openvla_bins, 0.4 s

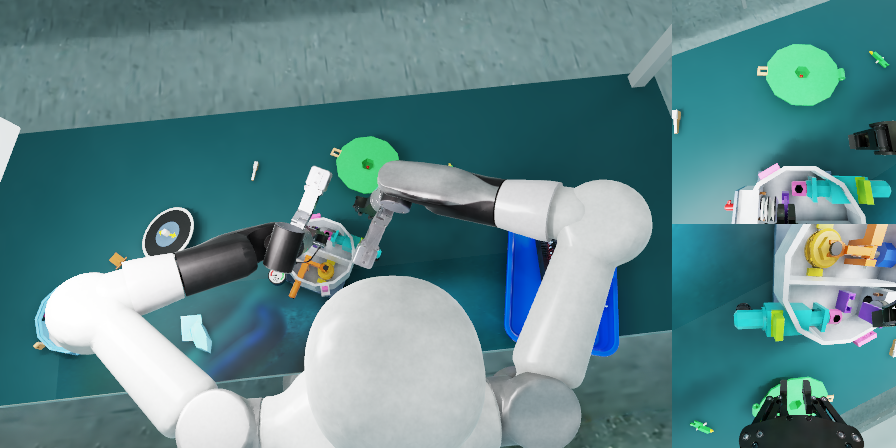R 72 -25 1188, -20 17 96, -93 -36 -13, 18. L -49 17 1186, 19 -12 97, 93 34 -14, 3. Camera 1260, -1 -36 -93

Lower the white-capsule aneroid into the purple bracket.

128 128 128 128 128 128 65 128 131 132 128 128 128 0
